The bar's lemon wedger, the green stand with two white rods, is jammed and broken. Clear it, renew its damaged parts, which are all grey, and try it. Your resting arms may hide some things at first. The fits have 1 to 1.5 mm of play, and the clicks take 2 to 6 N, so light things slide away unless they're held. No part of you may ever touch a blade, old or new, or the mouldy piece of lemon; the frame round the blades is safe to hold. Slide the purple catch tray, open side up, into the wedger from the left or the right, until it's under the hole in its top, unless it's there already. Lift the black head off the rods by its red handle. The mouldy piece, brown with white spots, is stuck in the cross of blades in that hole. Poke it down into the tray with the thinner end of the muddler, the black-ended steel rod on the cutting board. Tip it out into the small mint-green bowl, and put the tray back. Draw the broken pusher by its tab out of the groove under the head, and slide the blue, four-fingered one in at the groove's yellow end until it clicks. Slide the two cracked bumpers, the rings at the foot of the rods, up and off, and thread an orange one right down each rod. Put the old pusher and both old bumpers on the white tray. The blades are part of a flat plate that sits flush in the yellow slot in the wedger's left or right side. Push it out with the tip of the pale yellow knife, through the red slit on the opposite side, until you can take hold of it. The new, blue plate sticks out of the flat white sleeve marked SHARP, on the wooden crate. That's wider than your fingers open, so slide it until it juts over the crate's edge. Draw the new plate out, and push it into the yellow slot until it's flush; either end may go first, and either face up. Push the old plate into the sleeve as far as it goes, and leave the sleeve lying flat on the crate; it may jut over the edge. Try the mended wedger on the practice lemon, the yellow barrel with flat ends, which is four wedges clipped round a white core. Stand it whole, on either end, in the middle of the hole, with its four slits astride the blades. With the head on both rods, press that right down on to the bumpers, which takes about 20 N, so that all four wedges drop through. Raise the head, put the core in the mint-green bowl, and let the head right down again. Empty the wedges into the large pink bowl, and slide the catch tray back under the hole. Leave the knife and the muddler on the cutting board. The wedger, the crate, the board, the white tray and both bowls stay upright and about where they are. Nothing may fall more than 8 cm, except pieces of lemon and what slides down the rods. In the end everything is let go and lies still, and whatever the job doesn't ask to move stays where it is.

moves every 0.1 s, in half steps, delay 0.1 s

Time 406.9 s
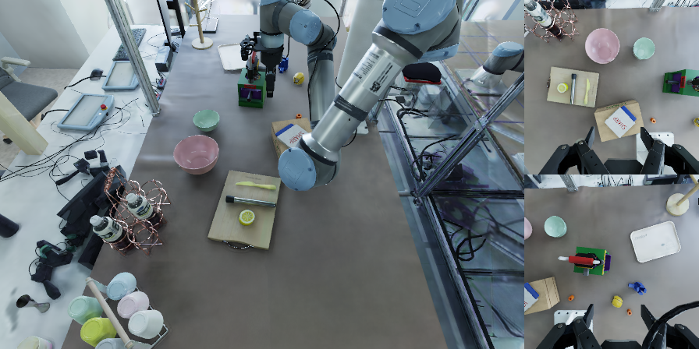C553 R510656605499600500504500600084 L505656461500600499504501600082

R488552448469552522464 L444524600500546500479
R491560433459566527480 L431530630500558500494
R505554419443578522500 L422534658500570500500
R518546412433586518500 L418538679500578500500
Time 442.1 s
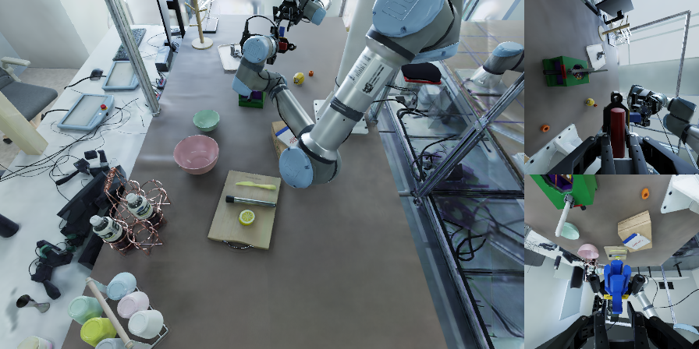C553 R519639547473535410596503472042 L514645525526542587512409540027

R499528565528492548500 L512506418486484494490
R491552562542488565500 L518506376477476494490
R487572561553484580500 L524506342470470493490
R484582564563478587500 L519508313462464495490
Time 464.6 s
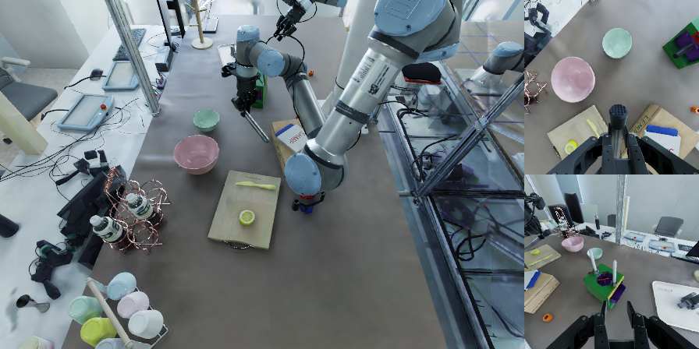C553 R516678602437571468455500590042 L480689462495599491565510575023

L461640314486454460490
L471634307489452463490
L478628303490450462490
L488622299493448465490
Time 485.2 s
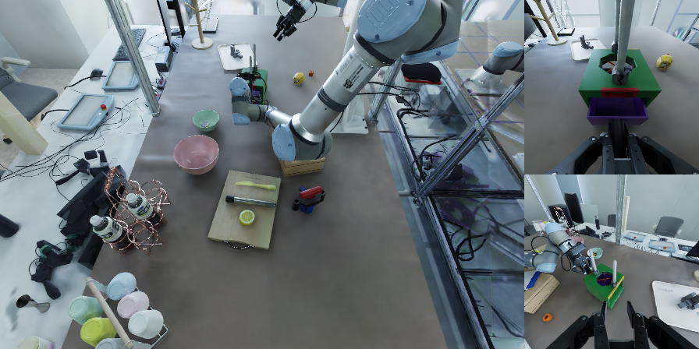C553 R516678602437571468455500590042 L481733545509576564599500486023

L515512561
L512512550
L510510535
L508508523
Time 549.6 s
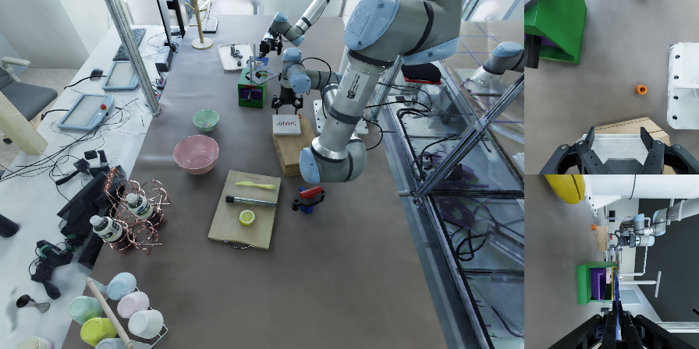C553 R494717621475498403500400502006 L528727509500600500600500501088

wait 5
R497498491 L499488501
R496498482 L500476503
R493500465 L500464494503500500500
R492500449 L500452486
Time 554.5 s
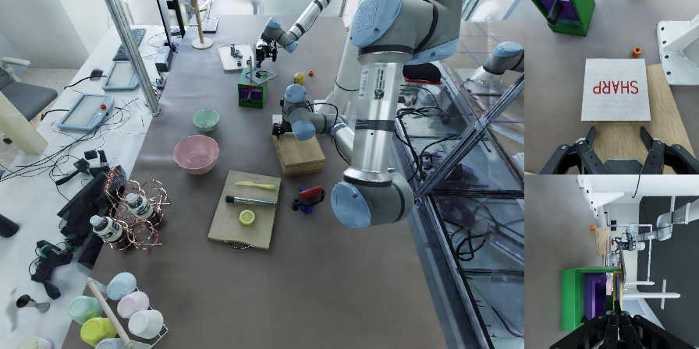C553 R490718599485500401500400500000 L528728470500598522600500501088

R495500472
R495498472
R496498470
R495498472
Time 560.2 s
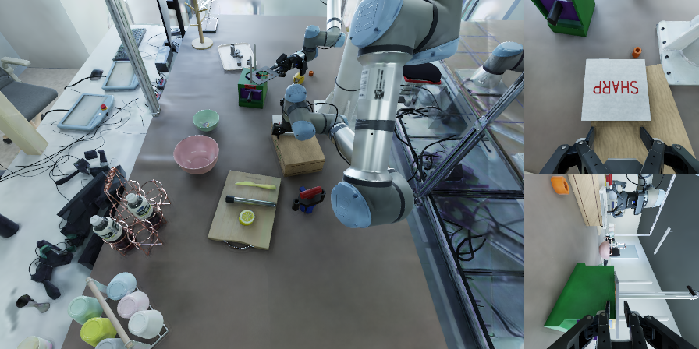C553 R510714584422500437500400500030 L528728470500597522600500501088

R497500500500500500470
hold
R501500501500500500477
R501500501500500500493
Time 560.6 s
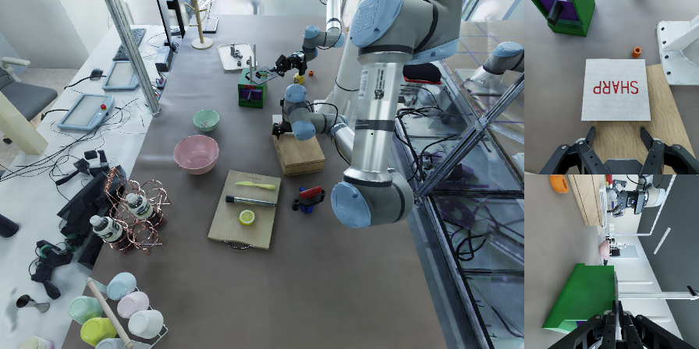C553 R510714583422500437500400500006 L528728470500597522600500501088

R501500501500500500494
R501500501500500500494
R507494507500498500494
R513488510499496499494
R524484519499494499494
R535482527499492499494
R553484546499492499494
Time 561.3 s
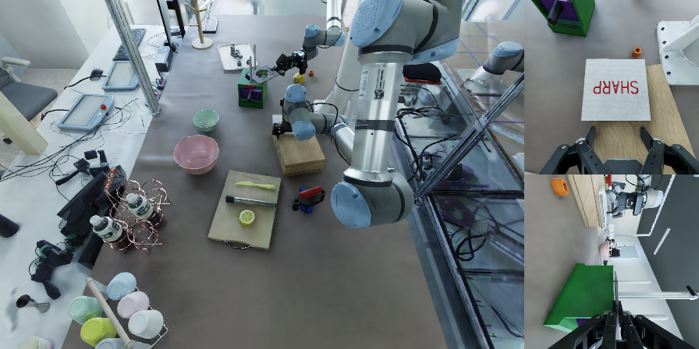C553 R511713585423500436500400500006 L528728470500597522600500501088

R572488561499492499494
R584490574500494500494
R593492583
R587492574500494500494
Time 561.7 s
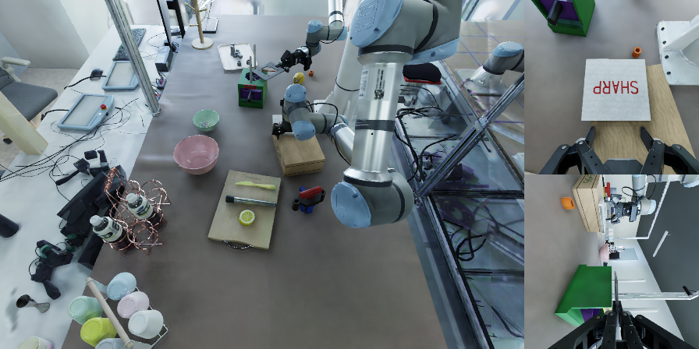C553 R519711592425500434499400501006 L528728470500597522600500501088

R579490563500492500494
R558486527500484500494
R538480496500478500494
R520470449500466500494
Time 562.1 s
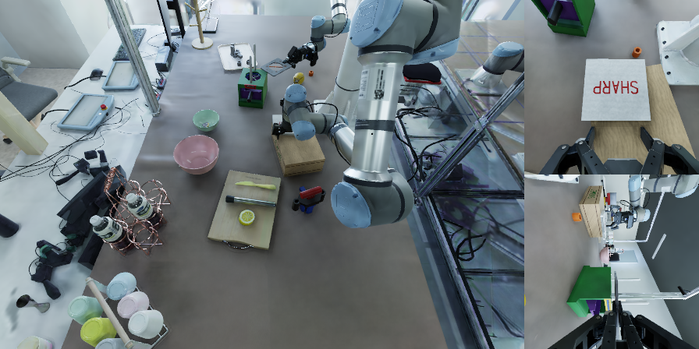C553 R528710599428500431499400501006 L528728470500597522600500501088

R506462412500456500494
R497464374500442500494
R491468343501432499494
R489498326501424499494
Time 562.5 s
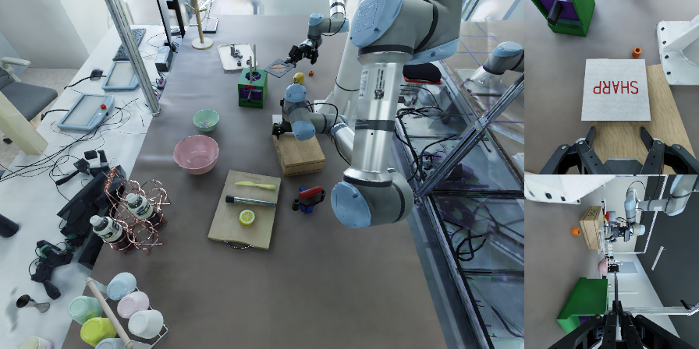C553 R530706590441499419500400501006 L528728470500597522600500501088

R487528319501422499494
R486566326501424499494
R484594333501426499494
R486602351501434499494
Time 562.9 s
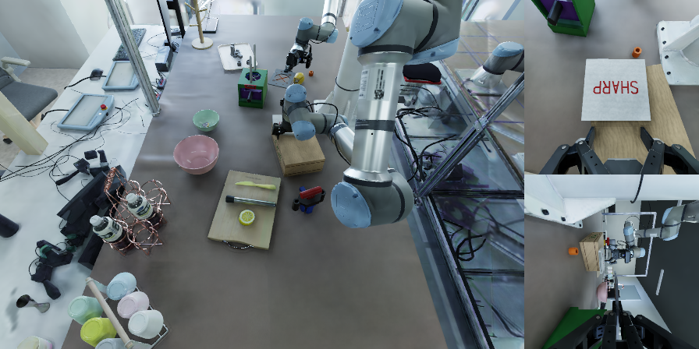C553 R529709569469500405499400501006 L528728470500597522600500501088

R486602368501442499494
R488582385500454500494
R491564400500466500494
R494542419500478500494
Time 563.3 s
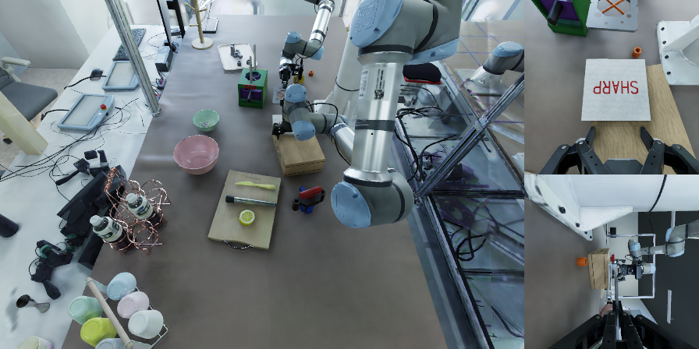C553 R528721552493500400498400500006 L528728470500597522600500501088

R496524433500486500494
R498512455500494500494
R497506472
R497502483
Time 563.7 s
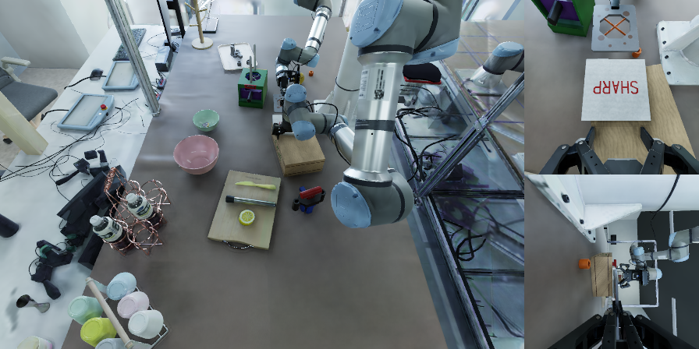C553 R527725544501500400499400500006 L528728470500597522600500501088

R497502491
R499502496
hold
hold
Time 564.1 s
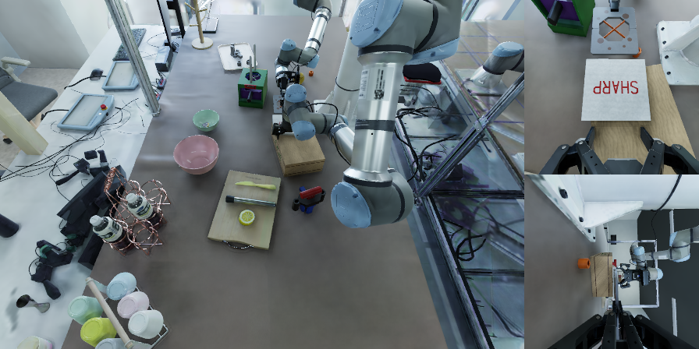C553 R527725543501500400499400500006 L528728470500597522600500501088

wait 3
R501500496
R502500490
R503500483
R504500479
R503500477
R503500477
R502500479
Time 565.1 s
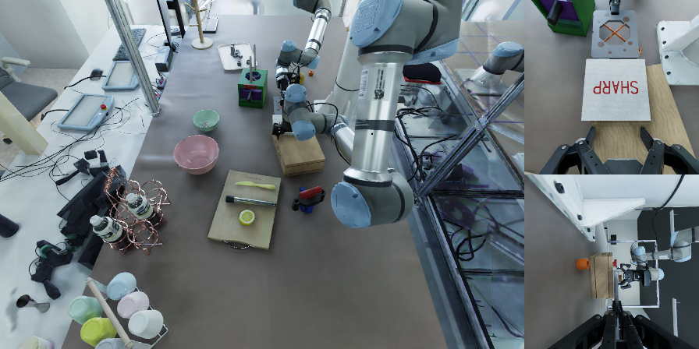C553 R527725540501500400498400500006 L528728470500597522600500501088

R500500480
R500500483
R500500489
R500500492
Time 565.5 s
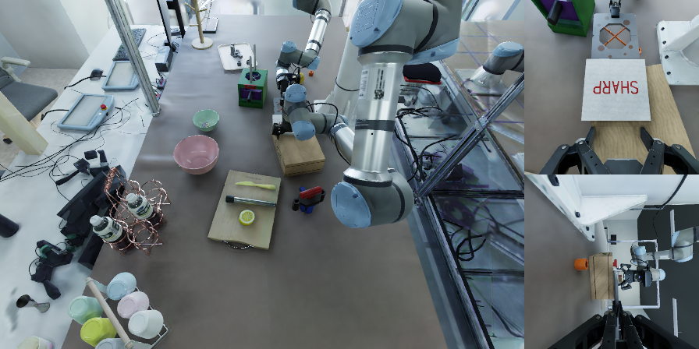C553 R527725538501500400498400500006 L528728470500597522600500501088

R500500494
hold
hold
hold
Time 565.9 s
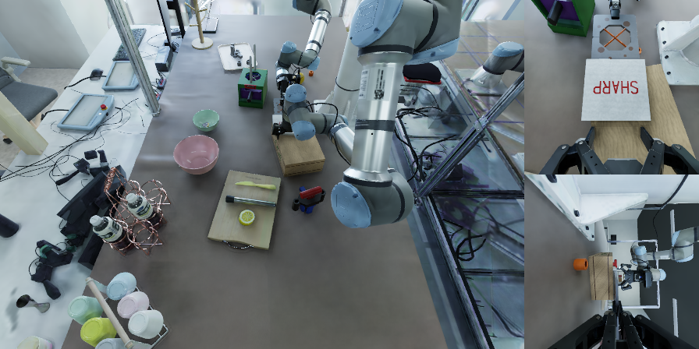C553 R527725537501500400498400500006 L528728470500597522600500501088

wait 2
R500500492
R500500480
R502500465
R500500452
R502500442
R499500436
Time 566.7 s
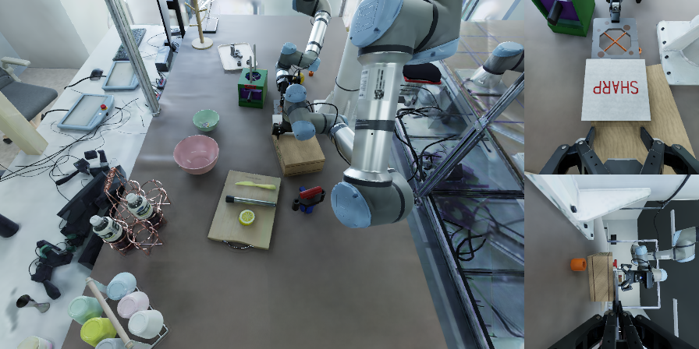C553 R527725533501500400499400500006 L528728470500597522600500501088

R499500434
R501500432
R501500432
R502500431
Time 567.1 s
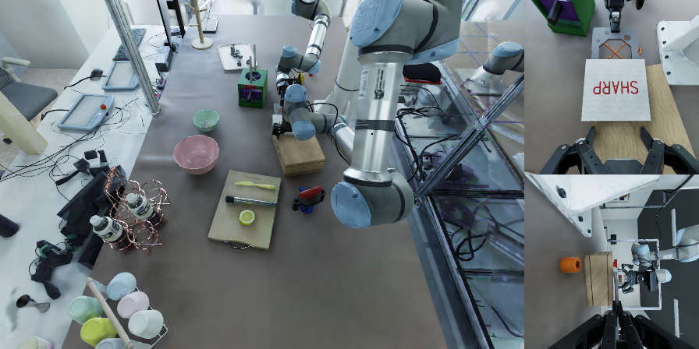C553 R527725525501500400499400500006 L528728470500597522600500501088

R501500432
R501500432
R501500441
R502500448
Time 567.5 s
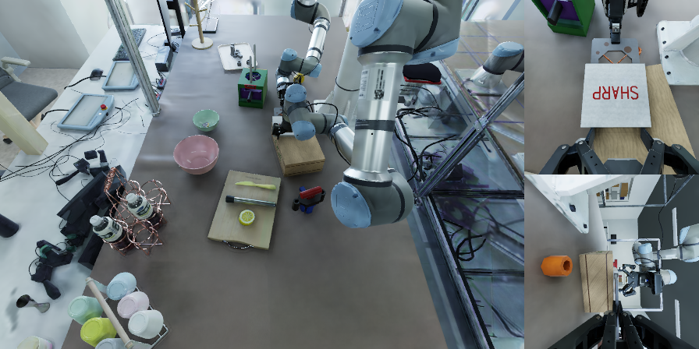C553 R528725517501500400499400500006 L528728470500597522600500501088

R502500456
R502500462
R500500466
R502500467
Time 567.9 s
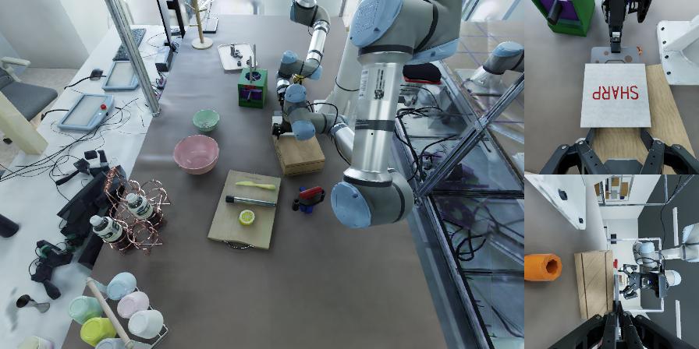C553 R528725512501500400499400500006 L528728470500598522600500501088

R500500469
R502500470
R500500475
R500500480
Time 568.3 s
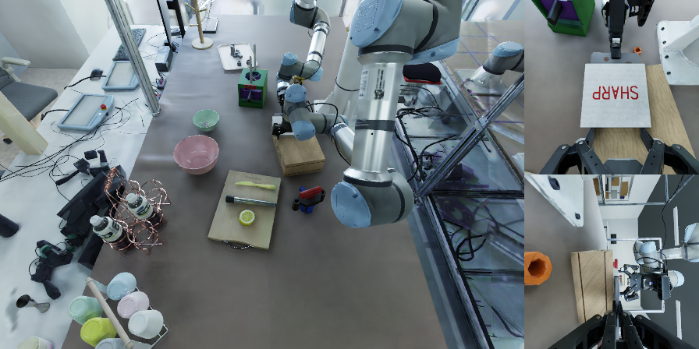C553 R528725508501500400499400500006 L528728470500598522600500501088

R502500487
R500500492
R501500496
hold
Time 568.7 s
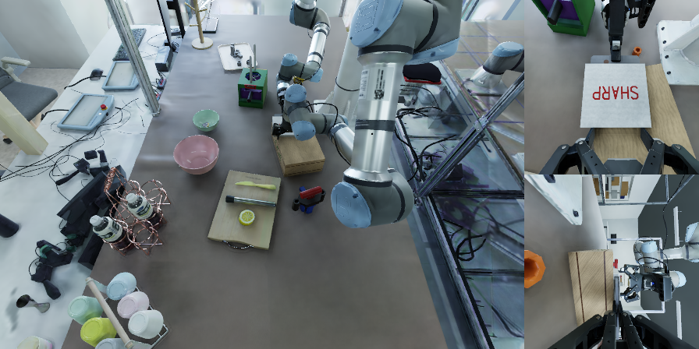C553 R528725506501500400499400500006 L528728470500598522600500502088

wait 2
R501500499500500500524
R501500499500500500524
R501500499500500500524
R501500499500500500524
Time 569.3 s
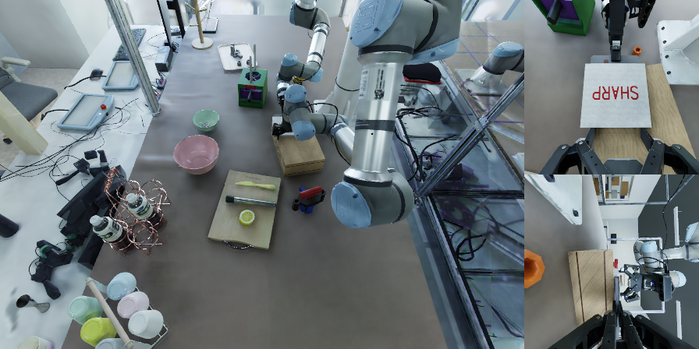C553 R528725506501500400499400500007 L528728470500598522600500502088

R501500499500500500520
hold
hold
hold
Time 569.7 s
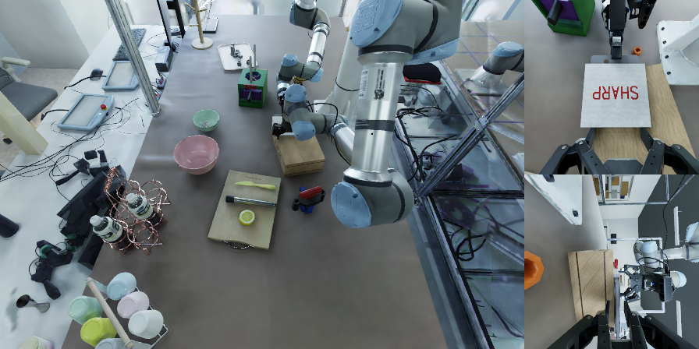C553 R528725506501500400499400500029 L528728470500598522600500501088

R498500513 L500490497
R500500525 L499480496
R502498557500500503500 L499450490
R505496585501498507500 L499424482
R518490598501490521515 L499410479
R532484601501484535515 L499402476
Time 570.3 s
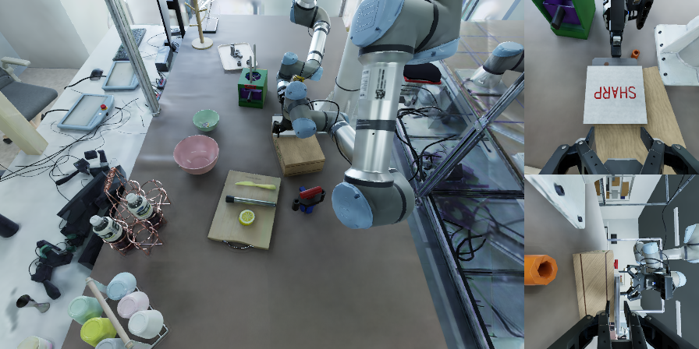C553 R528725511501500400500400500029 L528723470500597522600500501088

R554474601498472561515 L499416479
R575466600495464578515 L500432483
R594456604489454595509 L500456489
R608450607482448604500 L500474492
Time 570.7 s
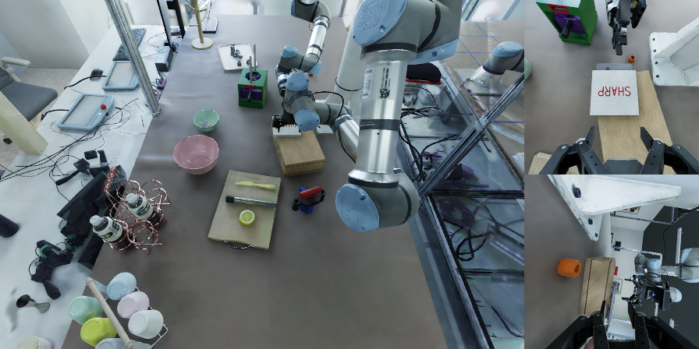C553 R534723523511501401521402501044 L528713467500597522600500501088

R612444606475446606500 L500486494
R614442601471446602500 L499492496
R609442594464448594500 L499496496
R605442590462450587500 L499498496
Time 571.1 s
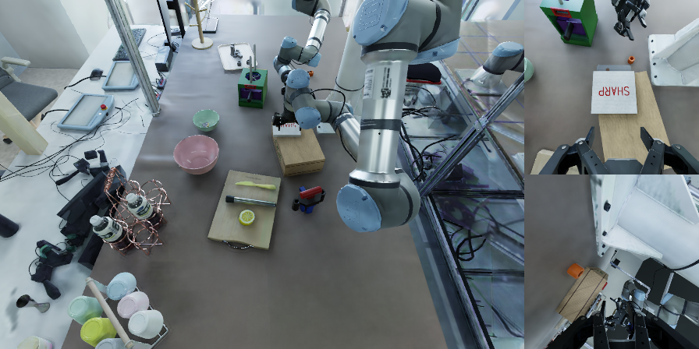C553 R548717535532502405558420517044 L528711467500597522600500501088

R603440584457450582500
R603440582454450579500
R605438582447446577500
R608438584441444577500
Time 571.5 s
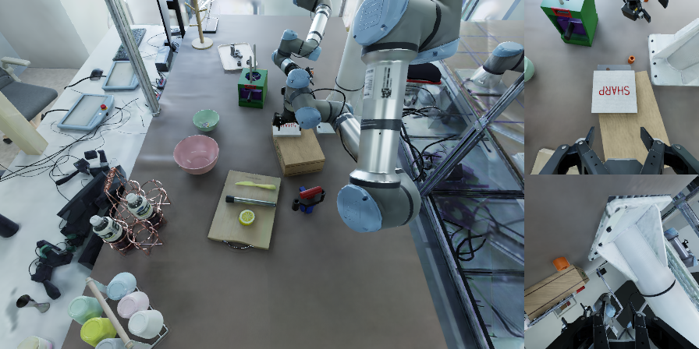C553 R560710545550501414575449543044 L528711466500597522600500501088

R617438590430436580500
R624440597420430584500
R621452600413426586500
R618464600410422585500
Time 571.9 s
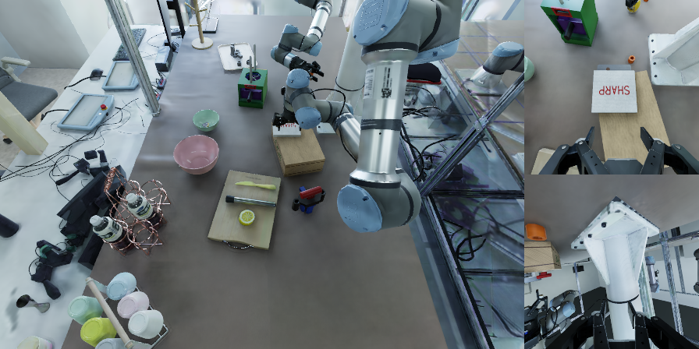C553 R575702555571500430570490571044 L528711466500598522600500501088

R604484594412424584500
R591500587414424581500
R576522577416426580500
R563540567417428581500
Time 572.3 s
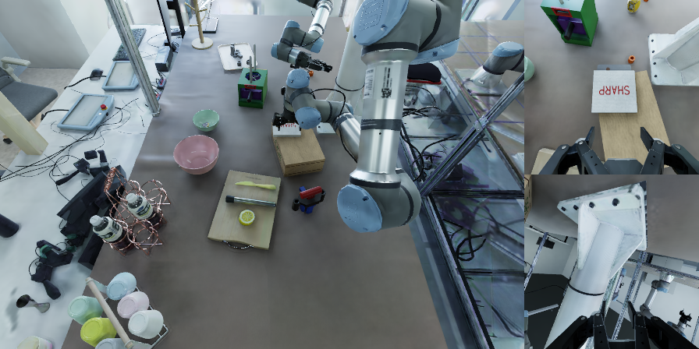C553 R588699567589507455539539583044 L528711466500598522600500501088

R543562550420430584500
R528580534420432587500
R510592510424440588500
R494600491427446588500
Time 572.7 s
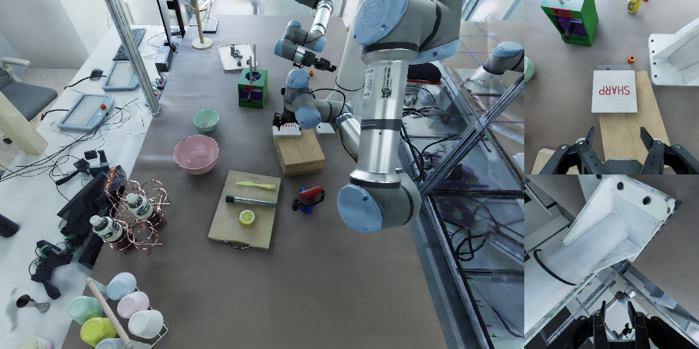C553 R595705574594527478496572570044 L528711466500597522600500501088

R479600470434456587500
R468596456437464584500
R455592437444472583500
R447586426446480582500
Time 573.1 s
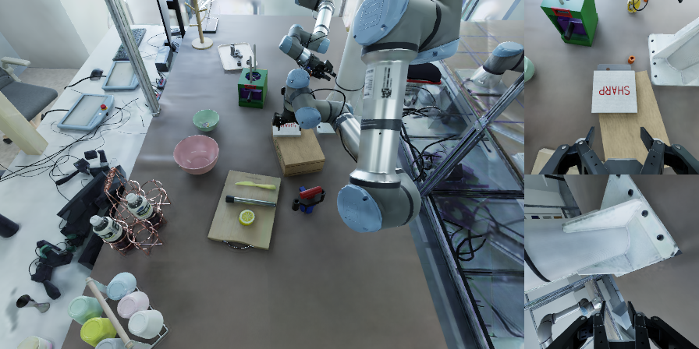C553 R593717572583554484456579543044 L528711466500597522600500501088

R434580410447488583500
R426574399448494584500
R415562390450504586500
R406550385451510587500
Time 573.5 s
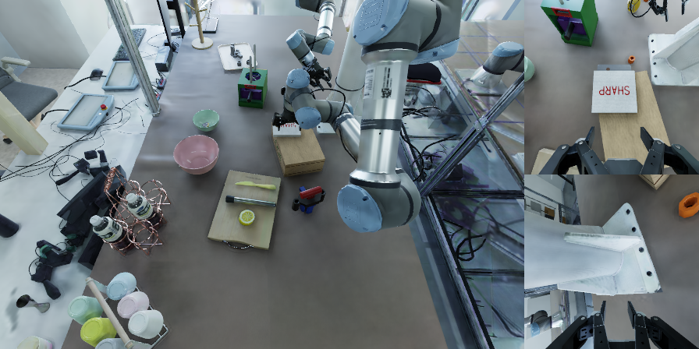C553 R586728563561575475428566522044 L528711466500597522600500501088

R401532387454518584500
R398518396455524580500
R396500409460530576500
R393488420460534573500
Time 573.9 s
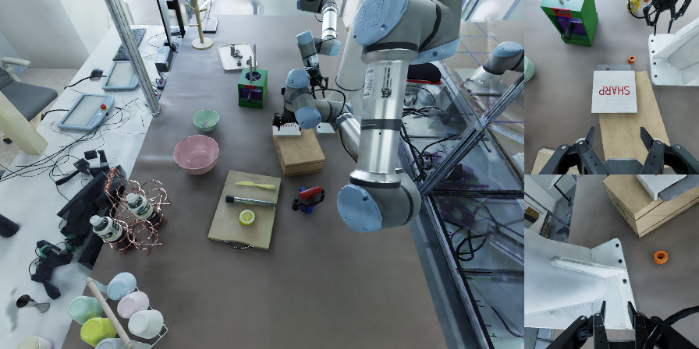C553 R575733549530585457410540516044 L528711466500597522600500501088

R392474438463540570500
R392462452465544568500
R403458469470542558500
R414458484473540549500
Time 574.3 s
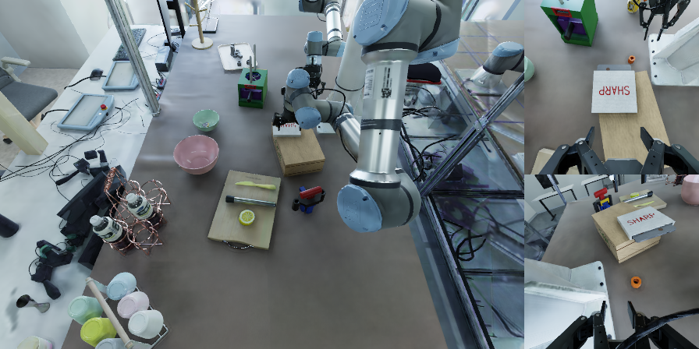C553 R562731540497581441405516526044 L528711466500597522600500501088

R435484494480530537500
R452508500484524527500
R469526503491516517500
R482538501496510510500
